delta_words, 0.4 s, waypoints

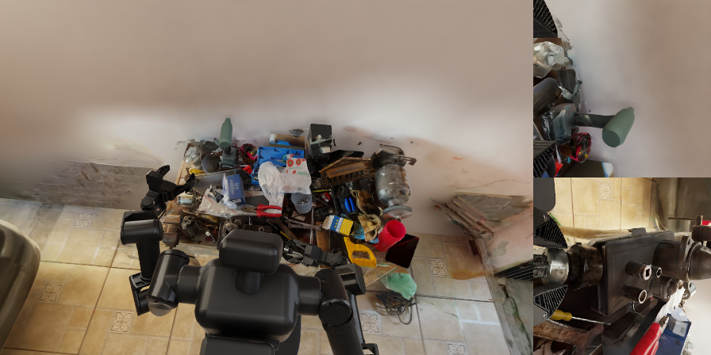R 116 1231 393, -76 54 36, 29 -21 93, 41. L -327 1017 663, 31 27 91, 95 1 -32, 105. Camera 1258, 2 85 53, 100 -2 0

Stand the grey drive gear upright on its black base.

R up 16 tipaway 0 close 41
